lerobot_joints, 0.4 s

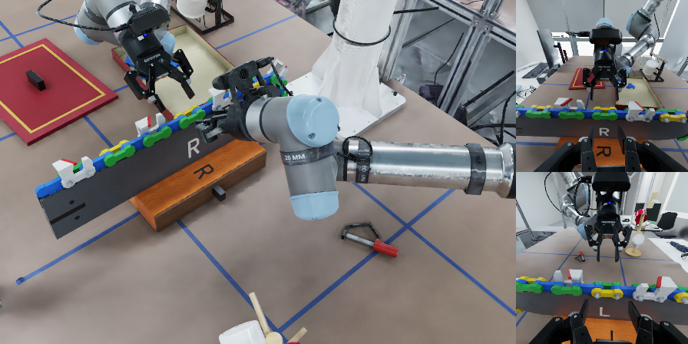R joints 44 -55 72 -2 133 9, 499 -68 201, -1 83 -55, 100 2 1, 71. L joints -44 -126 -79 -168 -130 -9, 496 42 230, 2 -81 -59, -100 -3 1, 44. Camera 936 621 904, -47 -46 -75, -75 66 7
{"right_j1.pos": 43.9, "right_j2.pos": -55.2, "right_j3.pos": 72.4, "right_j4.pos": -1.7, "right_j5.pos": 132.7, "right_j6.pos": 9.2, "right_grip.pos": 81, "left_j1.pos": -43.5, "left_j2.pos": -126.5, "left_j3.pos": -79.1, "left_j4.pos": -167.8, "left_j5.pos": -129.9, "left_j6.pos": -9.5, "left_grip.pos": 50}

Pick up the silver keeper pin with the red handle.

{"right_j1.pos": 43.8, "right_j2.pos": -55.2, "right_j3.pos": 72.4, "right_j4.pos": -1.7, "right_j5.pos": 132.7, "right_j6.pos": 9.2, "right_grip.pos": 81, "left_j1.pos": -43.0, "left_j2.pos": -124.2, "left_j3.pos": -81.1, "left_j4.pos": -165.1, "left_j5.pos": -129.0, "left_j6.pos": -9.2, "left_grip.pos": 50}
